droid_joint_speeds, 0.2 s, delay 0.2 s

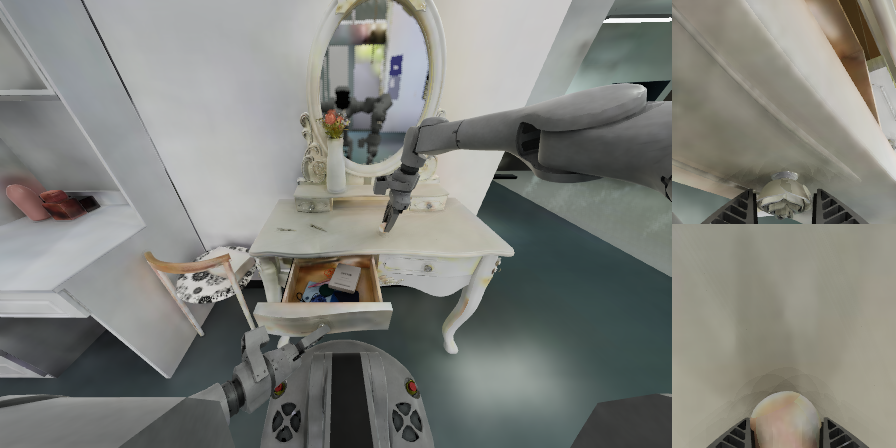R joints 33 -26 -118 -57 36 -24 65, 534 -172 44, 15 13 -98, 99 -3 14, 37. L joints 120 7 -15 -130 -63 48 -16, 183 73 -98, 67 -65 -36, -1 -50 87, 32. Base. Camera -119 27 478, 84 0 -55, 0 -100 -1

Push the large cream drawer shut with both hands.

[-0.01, 0.00, 0.00, 0.01, 0.02, 0.00, -0.02, 0.72, 0.00, 0.00, 0.00, 0.00, 0.00, 0.00, 0.00, 0.77, 0.000, 0.000, 0.00]
